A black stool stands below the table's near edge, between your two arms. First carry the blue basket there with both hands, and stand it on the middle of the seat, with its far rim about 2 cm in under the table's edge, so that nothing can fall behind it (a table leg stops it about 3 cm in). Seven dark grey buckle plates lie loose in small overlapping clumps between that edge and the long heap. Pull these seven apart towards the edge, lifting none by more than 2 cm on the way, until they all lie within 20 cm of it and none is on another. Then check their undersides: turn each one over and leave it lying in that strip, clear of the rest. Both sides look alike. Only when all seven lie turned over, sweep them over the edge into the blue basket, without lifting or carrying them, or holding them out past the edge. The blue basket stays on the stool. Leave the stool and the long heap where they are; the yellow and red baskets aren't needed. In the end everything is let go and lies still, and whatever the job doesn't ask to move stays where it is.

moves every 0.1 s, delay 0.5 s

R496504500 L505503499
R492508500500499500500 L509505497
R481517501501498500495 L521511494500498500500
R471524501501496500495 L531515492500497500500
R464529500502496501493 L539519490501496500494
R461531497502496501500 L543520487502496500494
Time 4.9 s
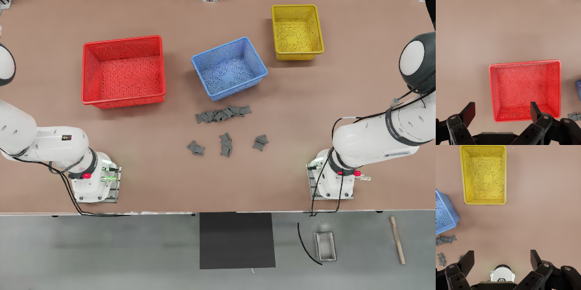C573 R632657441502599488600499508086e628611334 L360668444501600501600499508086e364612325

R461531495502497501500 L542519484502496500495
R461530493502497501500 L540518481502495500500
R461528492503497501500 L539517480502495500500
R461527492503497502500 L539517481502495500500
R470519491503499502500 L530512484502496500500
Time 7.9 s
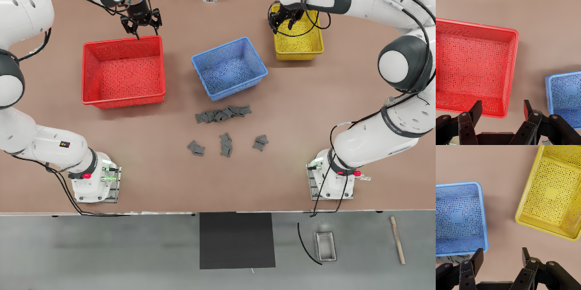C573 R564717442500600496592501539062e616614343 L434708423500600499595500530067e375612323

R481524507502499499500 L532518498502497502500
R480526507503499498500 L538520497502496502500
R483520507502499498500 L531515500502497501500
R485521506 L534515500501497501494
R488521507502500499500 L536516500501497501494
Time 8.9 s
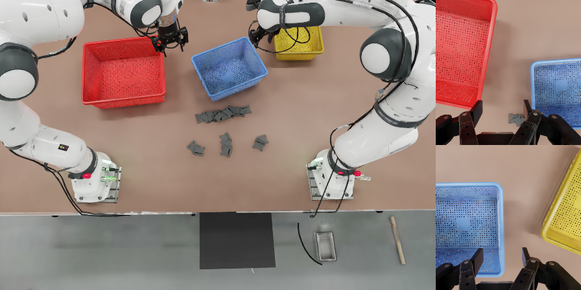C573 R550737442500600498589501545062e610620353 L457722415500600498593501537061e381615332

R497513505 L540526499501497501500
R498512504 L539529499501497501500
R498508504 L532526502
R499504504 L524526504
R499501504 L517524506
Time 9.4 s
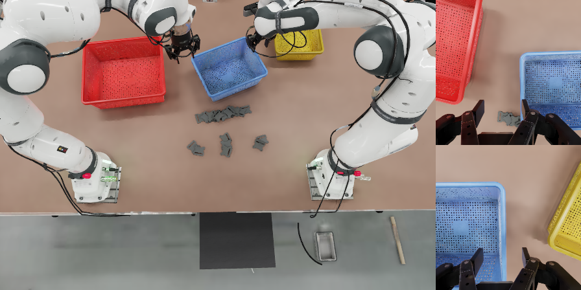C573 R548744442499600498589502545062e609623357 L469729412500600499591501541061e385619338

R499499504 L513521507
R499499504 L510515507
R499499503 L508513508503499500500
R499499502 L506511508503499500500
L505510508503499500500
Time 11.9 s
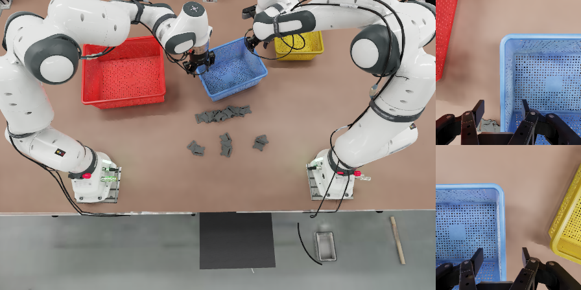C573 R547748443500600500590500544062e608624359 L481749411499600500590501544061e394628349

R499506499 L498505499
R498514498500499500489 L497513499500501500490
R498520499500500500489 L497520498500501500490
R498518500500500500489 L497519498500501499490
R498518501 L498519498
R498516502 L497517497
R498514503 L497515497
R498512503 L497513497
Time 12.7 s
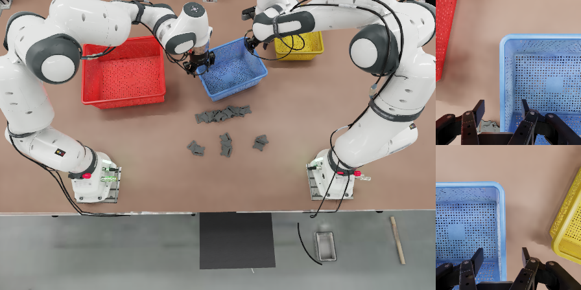C573 R547750443501600499589500545052e607625360 L481751412498600500590501544051e395629350

R498509502 L497509497
R498508502 L497508497
R498508502 L497508497
R498507502 L497508497
R498505502 L497506497
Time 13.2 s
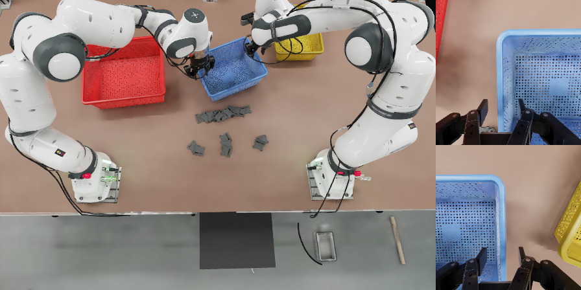C573 R547756442502600498589500545051e606627362 L481758412499600499590501543050e396631352

R498503502 L496504497
R498501502 L496502497
R498500502 L496500498
R499498501502501501488 L496499498501500500488
R500497500501500501488 L496497497501500500488
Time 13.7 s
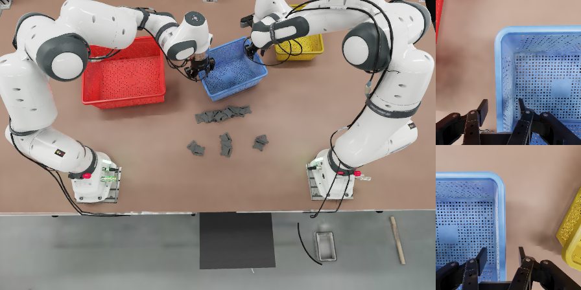C573 R547759442502600498589500545051e605628364 L481760412499600500590501543050e397632353

R501498499501500500471 L496497497500500500473
R501498498500500500482 L496497497500499500483
R501498498500500500484 L496497497500499500485
R501498498 L496497497
R501498498 L496497497
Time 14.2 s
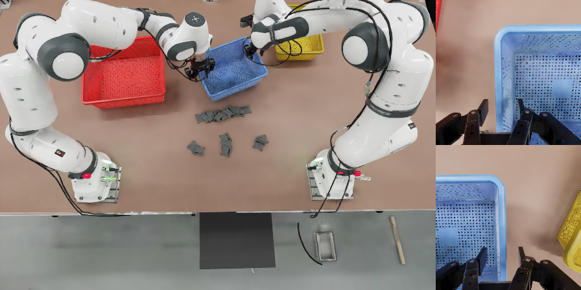C573 R546759443501600499590500545040e605629364 L481761412499600500590501543038e397632353

R501498498 L496497497
R501498498 L496497497
R501498498 L496497497
R501498498 L497497498
R502498498 L497496498
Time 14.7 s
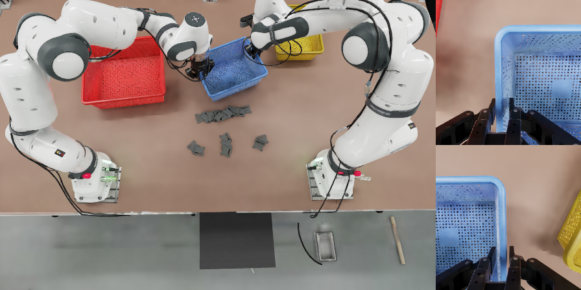C573 R546759443501600499589500545022e605629364 L481761412499600500590501544021e397632353

R501498498 L498497499
R501498498500500500478 L499498499500500500478
R502498498500500500478 L500499499500500499478
R501498498500500500479 L501500499500500499481
R502498498500500500487 L499501498499500500487
R502498498500500500487 L499501499499500501487
R502498498500500500487 L499501499499500501487
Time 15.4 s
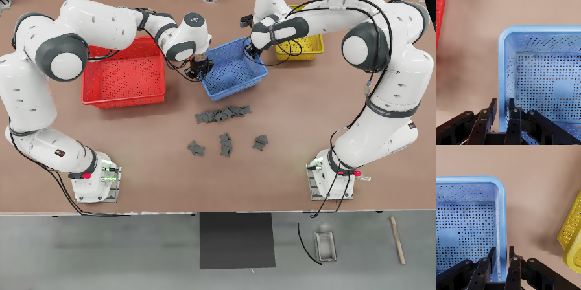C573 R546759443501600499589500545021e605629364 L480760411499600500590501544019e396632353

R502498498
R502498498
R502499498
R502499499
hold
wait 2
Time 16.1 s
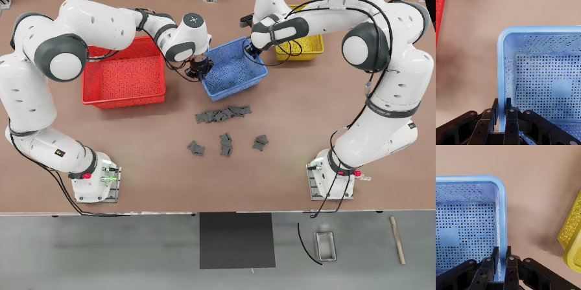C573 R546759443501600500589500545013e605628364 L480760411500600501590500543012e396631352

hold
hold
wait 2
L499502499
L499502499
L499502499
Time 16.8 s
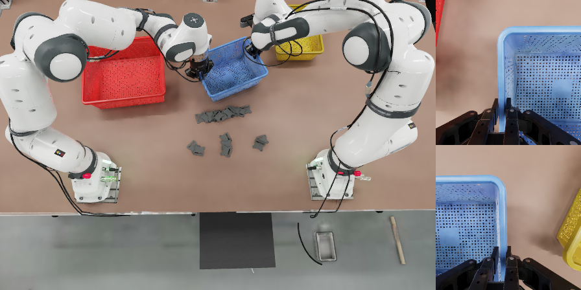C573 R546759443501600500589500545013e605628363 L480760411500600501590500543012e396631352

R501497500 L499498499
R500493500 L500493500
R501485498 L500485498
R501478496 L500478495
R501470487 L500470487
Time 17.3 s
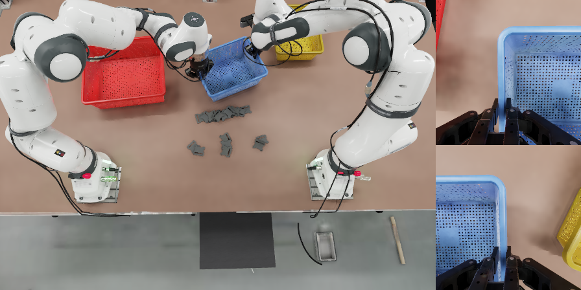C573 R546759443501600500589500545013e605628363 L480759411499600501590501544013e396631352

R501465478 L500464478
R501467466499501501490 L499466468
R501472457 L499470459501503499490
R500480459 L498478462502503499490
R499486456500502501490 L498485460502503499490
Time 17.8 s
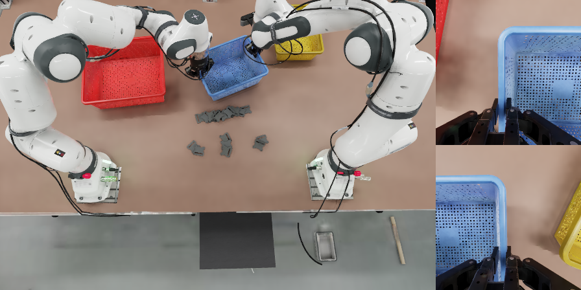C573 R547755442501600500590499544013e606626360 L481756411498600499590502544013e396630350

R499491455 L497490459502503499490
R499493452501503501490 L497492457503502498490
R500495451501503501490 L497494456503502498490
R500495450502503501490 L498495456504502498490
R501495450502503501490 L498495457504503498490
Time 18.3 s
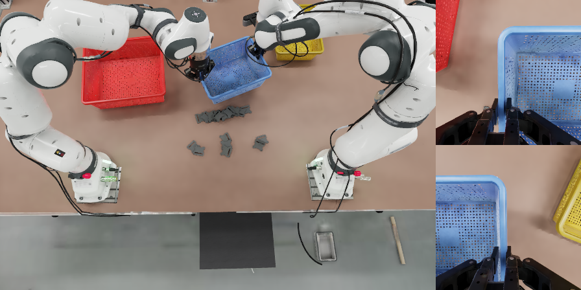C573 R548745430501600499590499544013e610619349 L482746399498600498591503542013e393624343

R500495463502503501490 L498496468504502498490
R500495463502503501490 L498496469504502497490
R500495461502503501490 L498496467504502497490
R500496456501503501490 L498497462503502497490
R499496465 L498496470504502497490
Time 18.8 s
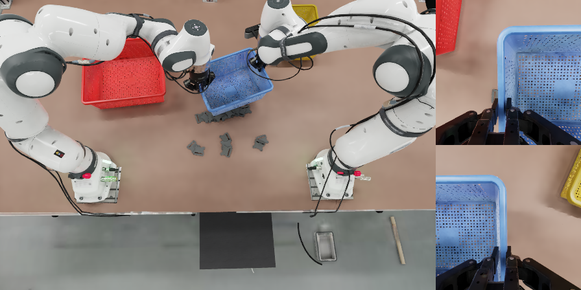C573 R550745412501600498591500541013e613614338 L482745383497600497592504539013e392620336

R499495463502503501490 L498495469504502497490
R499494461502503501490 L498495467504502497490
R500495455502503501490 L498495462504502497490
R499495464502502501490 L499495469504502497490
R500494463502503501490 L499495468504502497490
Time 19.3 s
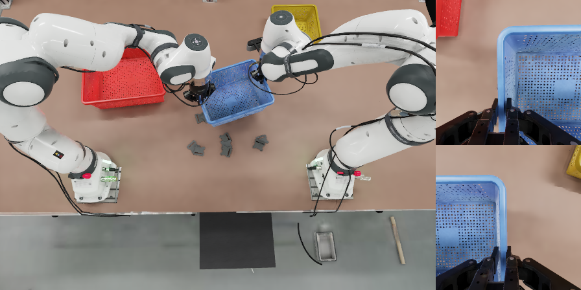C573 R551745397501600498593500537013e616611327 L482745371497600496593504535014e391617330

R500494461502503501490 L499495467504502497490
R500495456502503501490 L499496463504503496490
R499495464502502500490 L499496470504502496490
R500494462502503500490 L499496469504502496490
R500494460502503501490 L499495467504502496490
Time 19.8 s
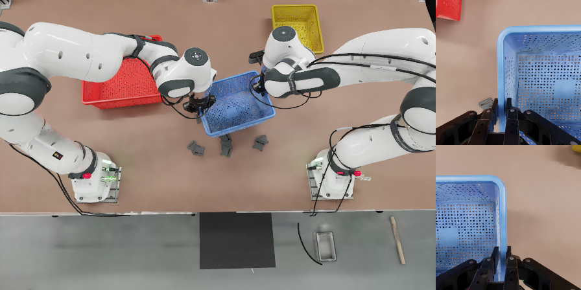C573 R552745384501600498594500535013e619610317 L483745360496600497594505533014e390616325

R501494454502503501490 L500495462504503496490
R501494463502502500490 L500495469504502496490
R501493461502503500490 L501495468504502496490
R501493459502503500490 L501495467503502496490
R502493453501503500490 L501495462503503496490
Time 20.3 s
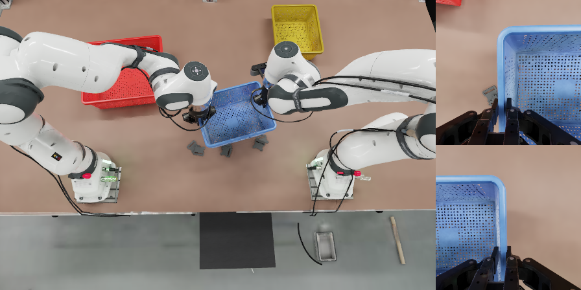C573 R553745368501600498595500531013e625610306 L483745347496600497595505529014e388614320

R501494462501503500490 L501495469503502496490
R501493460502503500490 L501495467504502496490
R501493457502503500490 L501496466504503496490
R502494452501504500490 L501496461503503496490
R501494460501503500490 L501496468503502496490
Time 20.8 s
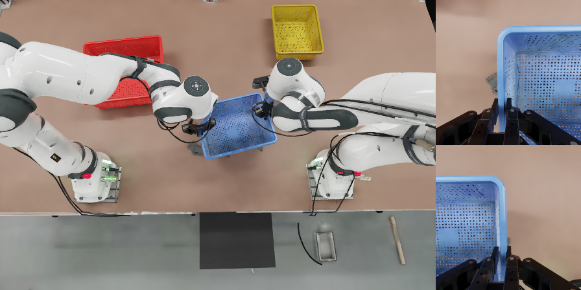C573 R555745354501600498596500528013e632612297 L483745334496600497596505526014e388613316

R502494459501503500490 L502496467503503495490
R502494457501503500490 L502497465503503495490
R502495451501503500490 L502497460503503495490
R501495459501503500490e530516481 L502497467503502495490
R502494457501503500490e532517482 L502497465503503495490
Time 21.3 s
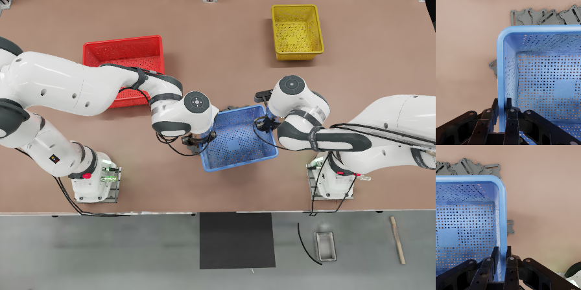C573 R556745339501600499597500525013e641615289 L484745321495600497597505523014e387613312

R502494455501503500490 L503496464503503495490
R503495450501504500490 L503497460503503495490
R502495458501503500490 L503497467503503495490
R503495456501503500490 L503497465502503495490
R503496454500504500490 L504497464502503495490
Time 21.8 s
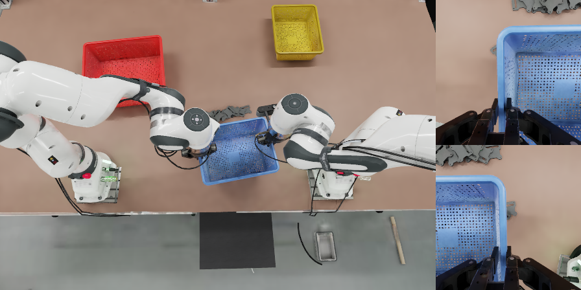C573 R557745325501600499598500522013e650618285 L484745310495600498598505520014e387613309

R504496449500504500490 L505498459502504496490
R504496456500503500490e524515494 L505498465502503496490
R505496453500503500490e524516493 L506498463502503496490
R506495450500504499490 L506500461502504496490
R506495444499504498490 L506501456502504496490
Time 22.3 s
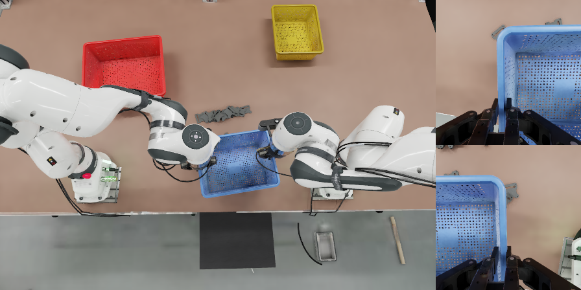C573 R557744311500600500598500519013e658623282 L484745298496600498598505517013e387613307

R506495452499504498490 L506502462502504497490
R507496448498504498490 L507503459501504497490
R508497445498504497490 L508504457500504498490
R508497438498504497490 L509504452500505498490
R508497446497503497490e508507497 L508504458500504498490
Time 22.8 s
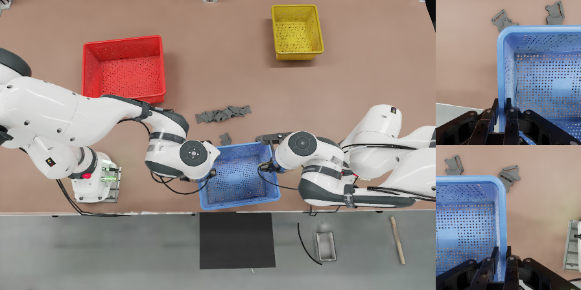C573 R558744298498600501599502516013e665626281 L485743286497600499599503515012e387613305

R508496443497503497490e507507496 L509503456499504498490
R508496441497503497490 L509503454499504498490
R508495436497504497490 L509502450499505498490
R508495443497503497490 L509502456499504498490
R508495440497503497490 L509502453499504498490
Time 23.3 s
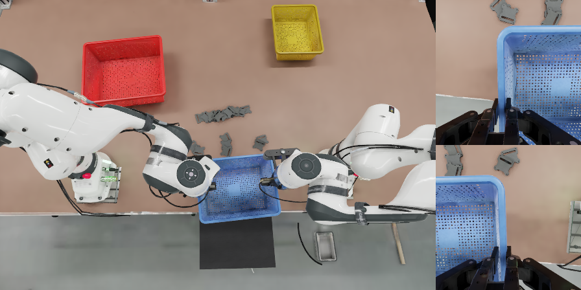C573 R558744284498600502599502512013e669629281 L485743275498600501599502512012e389613305

R509496438497503497490 L510503451499504498490
R509497431496504497490 L510503445498505498490
R508497441496503497490 L510503453498504498490
R509498440495502496490 L510505451497504498490
R509499438495502496490 L510506449497504498490
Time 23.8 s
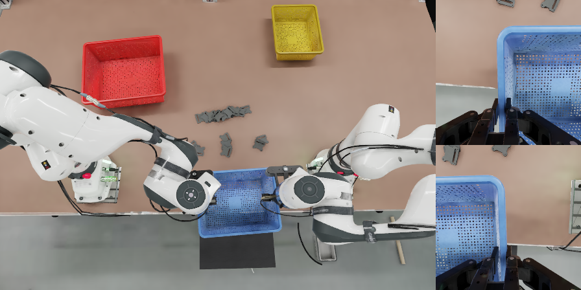C573 R559745271497600503600502509013e670631279 L486744264498600502600502509012e394615306

R508499433495502495490e486496491 L510507445497504498490
R508500428495502495490e482496489 L510508439497503498490
R509501429495501495490 L510509439497503498490
R509500433495501494490 L511509442497503497490
R510498443494501494490 L511507452496503497490
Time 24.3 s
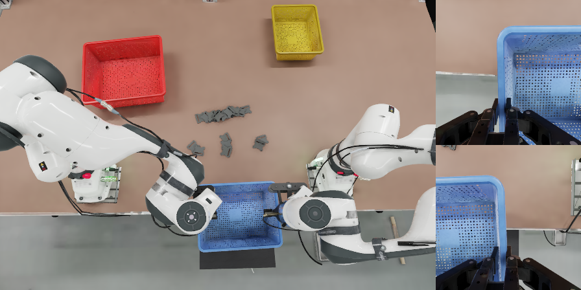C573 R560745257496600504600504507013e670632277 L486744252497600503600503507012e400617306

R510497448494501494490 L512506456496502497490
R510496452493501494490 L511505460496502497490
R510495453493501494490 L511505462496502497490
R510495454493501494490 L511504463496502497490
R510494455493501494490 L511504465496503497490
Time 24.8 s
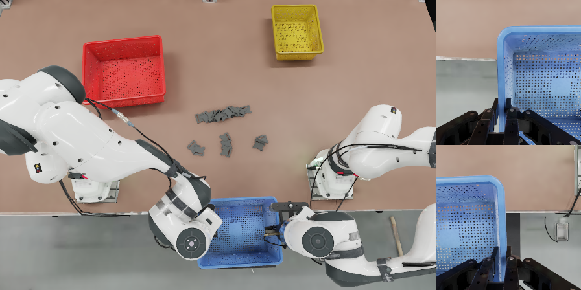C573 R560748243495600506600505506013e669634272 L486746238497600504600503506012e407621304

R510494458493501494490 L511503468496503497490
R510493459492501494490 L512503469496503496490
R510493459492501494490 L512503469495502496490
R510493458492501494490 L512503468495502496490
R510492460492501494490 L512502469496502496490
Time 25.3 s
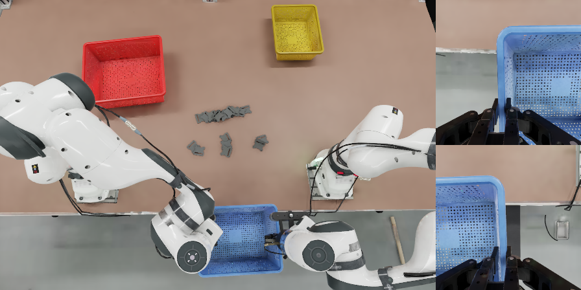C573 R560749237495600506600505506013e668636270 L486747232496600504600504506012e410623302

R510492462492501494490 L512502472496502496490
R510491464492501494490 L512501474496503496490
R510491466492502494490 L512501476496503496490
R510490466492502494490 L512500477496503496490
R510490466492502494490 L512500477496503496490
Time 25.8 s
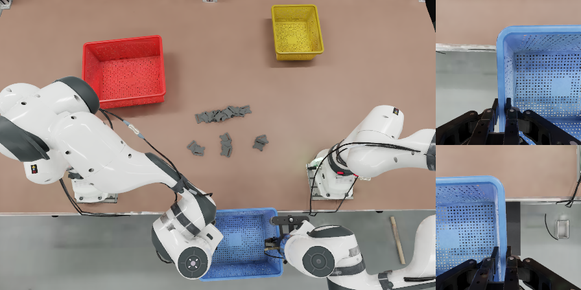C573 R560750235495600506600505506013e667636269 L486748230495600504600504506012e412625302

R509491469493501494490 L511500479496502496490
R506493477494500495490 L509501485497501497490
R503496486495500497490 L506500493498501498490
R501498494497500498490 L504499500
L503498504
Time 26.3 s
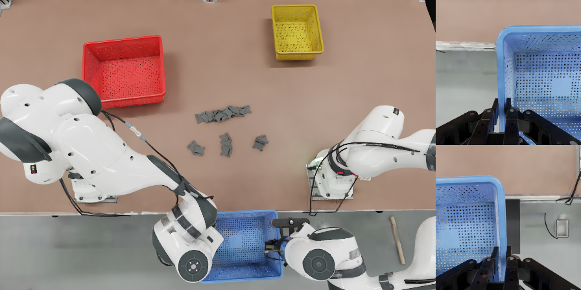C573 R561749231496600505600504505013e666635269 L487748227496600503600504505012e414626301

L502497505
L501497505
R498499501 L501497506
R498499501 L501497505
R500505501500498502490 L500503503500498499490
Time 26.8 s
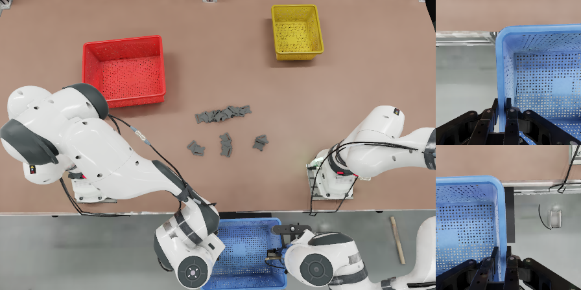C573 R563747226502600500600498504014e663632270 L489749222498600500600502503013e416628300

R501511501500497502490 L500509500
R502523502501497502490 L500521502
R502535504501497502490 L500533503
R501546507501497502490 L500545505
R501552509501497502490 L499552506
R500548509501497501490 L499548505
R500547509502497501490 L498548504
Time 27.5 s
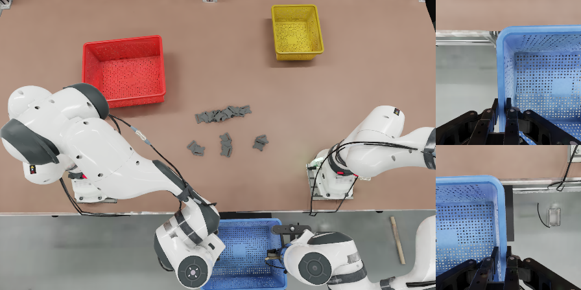C573 R564749225502600499600498503014e661632269 L490750221499600500600501504012e418629300

R499547509502497501490 L498547504e513516484
R499546508502497502490 L497546503e511516482
R498549507502497502490 L496548503
R497551507502497502490 L495550503
R496549507503497502490 L495547503
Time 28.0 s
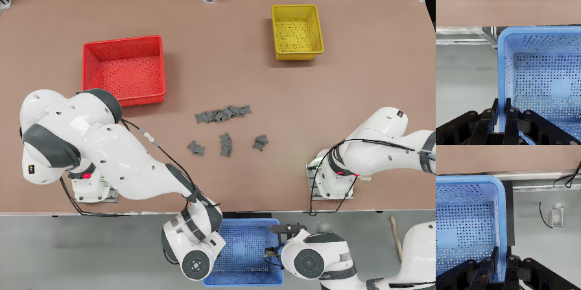C573 R565765225501600498600499503014e657635263 L491766223499600500600501503012e424635299

R496547508504496502490 L494544503
R496543508505496503490 L494539503502498501490e508517480
R496538508505496503490 L494533503502498501490e505513479
R495534509505496503490 L493528503502498501490
R495526508505496504490 L493519502502498502490
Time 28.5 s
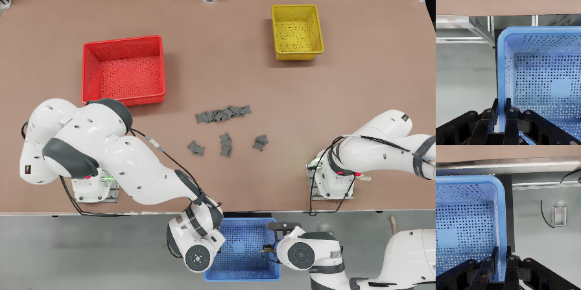C573 R565780226502600496600498502014e651640256 L491782224500600499600500503012e429642296

R495523509504496503490 L493515502501498502490
R495521509504496503490 L493513502501497502490
R495521510504496503490 L493514502501497502490e497502485
R496522510504496503490 L493515503501497502490e497502483
R495522510504496503490 L493514502501497502490
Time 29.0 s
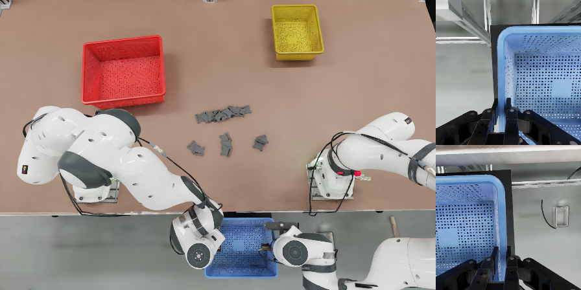C573 R565790226503600496600497502014e648646251 L492793225501600499600499502012e433648292

R495521510504496503490 L493512502501498502490
R495521509504496503490 L493511503501498502490
R496518510504496503490 L494508503500498503490
R496516510504496503490 L494506503500498503490
R496514510504495503490 L494504503500498503490
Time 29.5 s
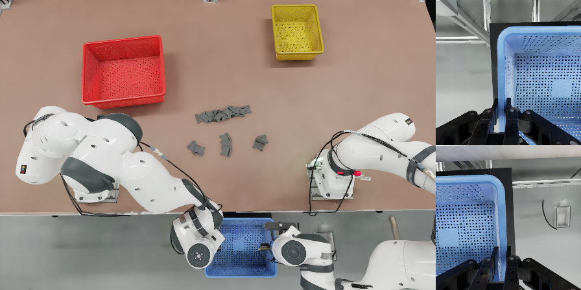C573 R565794226503600496600497502013e648649249 L492797224501600500600499502012e433650290

R496513510504496503490 L494503503500498502490
R496512511505496503490 L494503503500498502490
R496512511505496503490 L494503503500498502490
R496511510504496503490 L494502502
R497509508503497502490 L494500501
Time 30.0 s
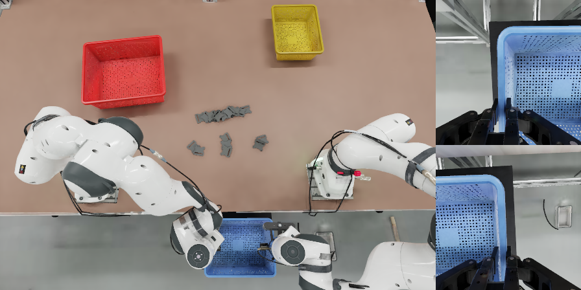C573 R565796226502600496600498502013e648651247 L491799224501600500600499502012e434651288

R498506506503498501490 L496499500
R500503504 L498497500
R502500503 L499496499
R503499502 L501496499
R503498501 L501496499
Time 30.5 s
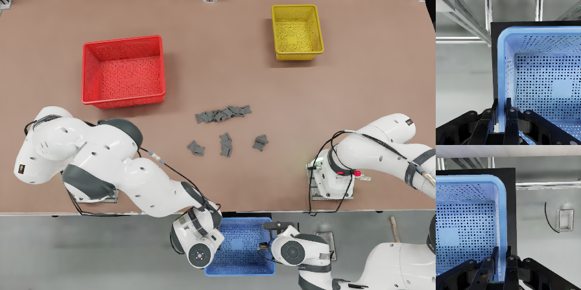C573 R564798227501600498600499505013e648653246 L490800225499600501600501504013e433651287

R503498501 L501496499
R503498501 L501496499
R503498502 L501496500
R503498502 L500496500
R502498502 L500496501
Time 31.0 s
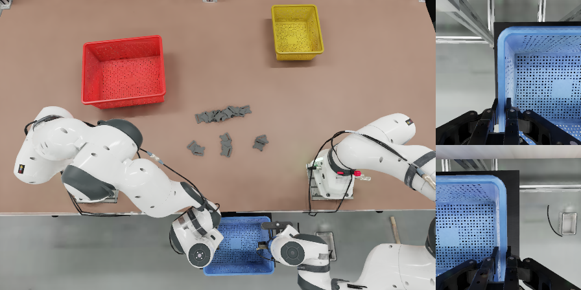C573 R563800228500600500600500506013e649656245 L490801225499600500600501505013e433651286

R502499503 L500497501
R502499503 L500497502
R503500503 L500498502
R503500503 L500498502
R503500503
R503500502
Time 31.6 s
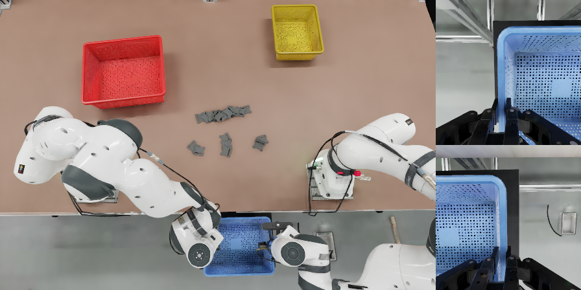C573 R564799228500600499600500506013e650656245 L490800225499600500600501504012e433651286

R503500501
R502500500
R501502500 L499503499
R501504500 L499505500
R501505500 L499508500
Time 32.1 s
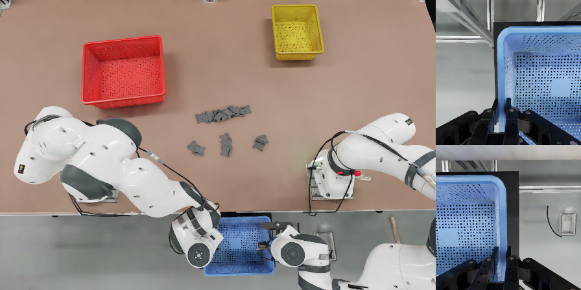C573 R564799228500600500600500506013e650655245 L490800225499600500600501504012e433650286

R501509501 L499512500
R501512501 L498515501e501508490
R501515502 L498518502e502509489
R500517502 L498520501
R499516502 L497520501
R499515501 L496520499
R498514503 L496520501
R498514506 L496520504
R498513511 L496520509
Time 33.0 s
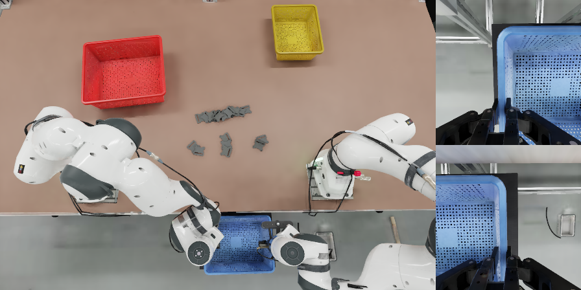C573 R564800230501600501600499506013e649656245 L490801227500600500600500504012e433650286

R498513515 L496519513e502508493
R498512521 L496519519e502506495
R499509526 L496518523
R499508525 L497517521502499502490
R499508526 L496516523502499502490
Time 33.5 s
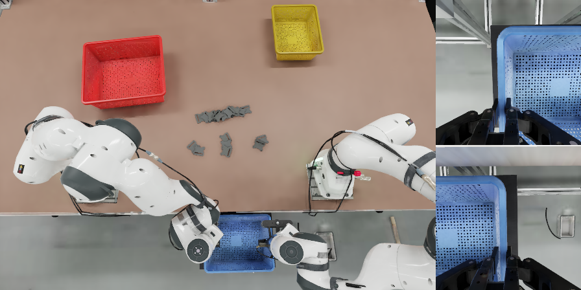C573 R564801231501600501600499505013e649656245 L490802228501600499600499504012e433651286

R499505524 L496514522502499502490
R499503523 L496514522502499502490
R499500520 L496512520502500502490
R498502518 L495513519
R498502517498501502490 L495514517
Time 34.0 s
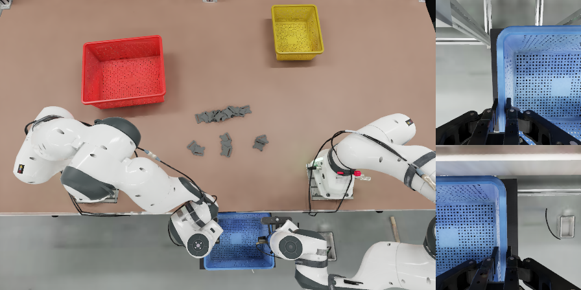C573 R564801234501600501600499506013e649656245 L490803231501600499600499504012e433650287

R498503514497501502490 L495516515
R498501512497501502490 L495515513
R498501512497500502490 L495516513
R498500511497500502490 L494516512
R497499509497500502490 L494515510
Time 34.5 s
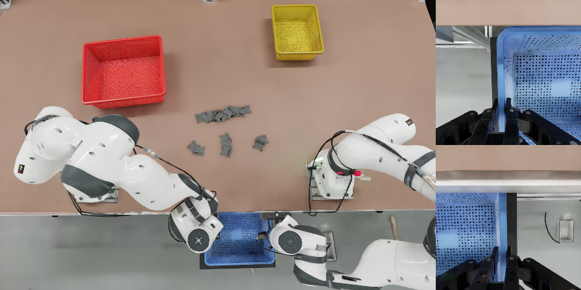C573 R564801239502600502600498506013e649656245 L490803236501600500600499504012e432649288

R497499508497501502490 L494515509
R497499506497501502490 L494515508
R497499505497501502490 L494515508
R497500505497501502490 L494515507
R500500500500500500490 L500500500500500500490
